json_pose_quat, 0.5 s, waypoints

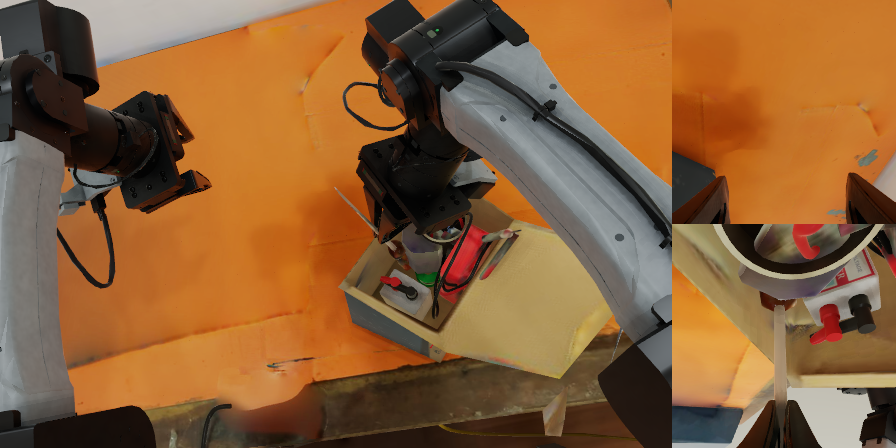R 333 -11 178, -22 48 -85, -92 -39 2, 6. L 453 186 211, 24 -20 -95, 97 15 21, 59. Camera 151 -35 713, 35 13 -93, -17 -96 -20
{"right": {"position": [0.333, -0.011, 0.178], "rotation": [0.142, -0.800, 0.535, 0.233], "gripper": 0.006}, "left": {"position": [0.453, 0.186, 0.211], "rotation": [0.157, 0.653, 0.741, 0.003], "gripper": 0.059}}

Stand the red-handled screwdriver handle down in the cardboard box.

{"right": {"position": [0.329, -0.012, 0.177], "rotation": [0.134, -0.797, 0.538, 0.238], "gripper": 0.026}, "left": {"gripper": 0.060}}
